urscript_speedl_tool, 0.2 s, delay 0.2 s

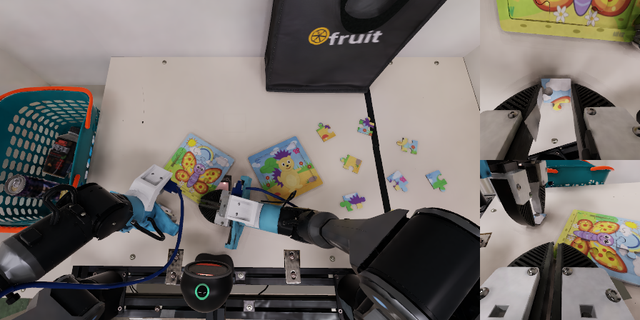R -89 564 52, -90 38 21, 22 -1 98, 4. L -204 570 26, 1 100 3, 90 0 -44, 39. Camera 585, -1 96 28, 100 1 0

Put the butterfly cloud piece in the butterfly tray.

speedl(in_tool([0.000, 0.000, 0.000, -0.01, -0.01, -0.01]), a=5) # right
rq_move(245) # right
speedl(in_tool([0.200, 0.065, -0.029, 0.00, 0.02, 0.13]), a=5) # left
rq_move(163) # left
